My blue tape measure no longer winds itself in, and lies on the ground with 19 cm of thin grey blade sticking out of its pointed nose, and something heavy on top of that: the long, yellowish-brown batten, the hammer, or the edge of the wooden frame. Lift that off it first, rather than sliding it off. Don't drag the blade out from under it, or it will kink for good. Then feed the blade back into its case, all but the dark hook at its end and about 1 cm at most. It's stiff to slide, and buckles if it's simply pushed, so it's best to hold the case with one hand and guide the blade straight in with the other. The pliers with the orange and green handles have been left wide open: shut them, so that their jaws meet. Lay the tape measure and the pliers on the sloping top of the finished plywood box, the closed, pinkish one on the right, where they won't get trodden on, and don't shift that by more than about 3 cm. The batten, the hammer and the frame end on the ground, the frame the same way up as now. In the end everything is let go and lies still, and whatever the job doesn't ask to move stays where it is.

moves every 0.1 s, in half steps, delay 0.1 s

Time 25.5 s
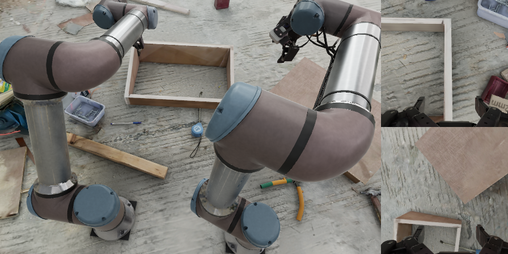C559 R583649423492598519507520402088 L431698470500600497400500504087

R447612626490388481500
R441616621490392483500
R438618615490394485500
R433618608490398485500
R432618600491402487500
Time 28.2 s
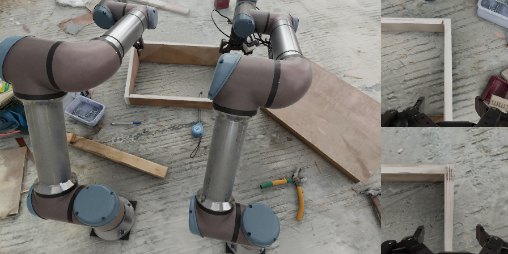C559 R555698465500600497600500496088 L431698470500600497400500504087

R498516500542502499463 L500526502500502500463
R498518502550502499490 L500534504
R498524500540502500473 L502540504500502500473
R500530498528502499487 L502542504500500500488
R500534496516502500500 L502542504
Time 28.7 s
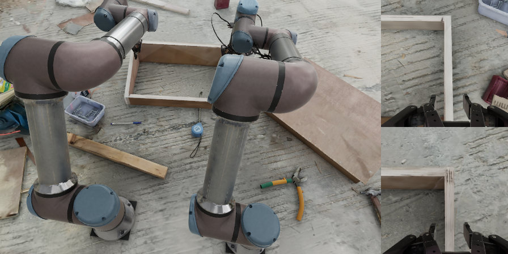C559 R555700466501599515600500496051 L431700470500600497400500504050

R500538496508502499500 L500542502
R500540498 L500542502
R500540498 L500542502500502500500
R500542498 L500538502
R500538498 L500534502
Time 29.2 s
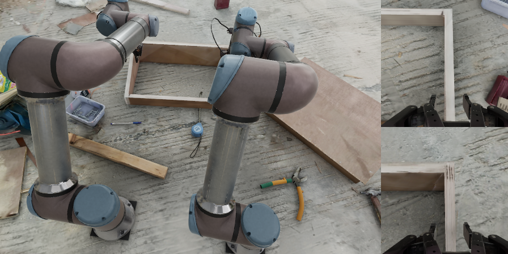C559 R555706466501598522600500495050 L432707471500600497400500505050

R500534498 L500530502
R500530498 L500528500
R500522498 L500522500
R500516496 L500516500
R500510496498500500460 L500510500500500500460
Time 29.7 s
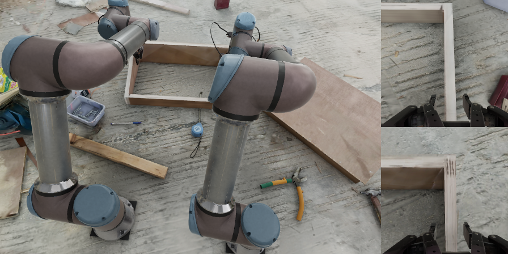C559 R555710466501598522600500495050 L432710471500600497400500505050

R500506496498500500460 L500506500500500500460
R500504498498500500460 L500504500500500500460
hold
R500502498500500500461 L500500500500500500461
R500500500500500500475 L500500500500500500476
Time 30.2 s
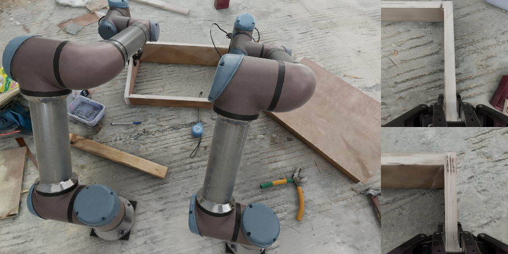C559 R555711465501598521600500495022 L432712471500600497400500505021

R500500500500500500481 L500500500500500500481
R500500500500500500481 L500500500500500500481
R500500500500500500481 L500500500500500500481
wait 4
R500490498 L500490498
R500482498502500500490 L500482498
R500472498 L500472498502500502490
R500464498504500502490 L500464496
R500456500 L500454498
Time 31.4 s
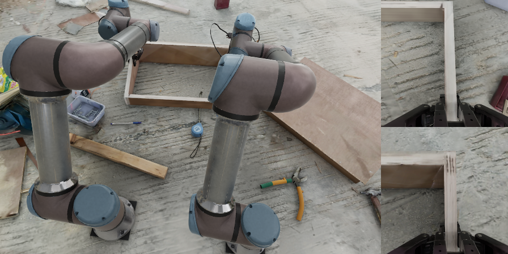C559 R555711465501598521600500495019 L432711471500600497400500505019

R500452500506500501490 L500450500506500499490
R500456500 L500452500
R500458500 L500454502
R500468500 L500464502
R500476500 L500472502
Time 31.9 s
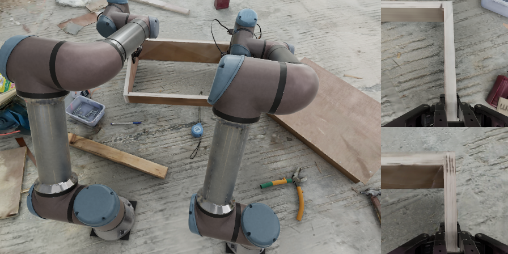C559 R555705465501597523600500495019 L432706470500600498400500505019

R500482502 L500478502
R500486502 L500482502
R500490502 L500486502
R500494502 L500490502
L500496502
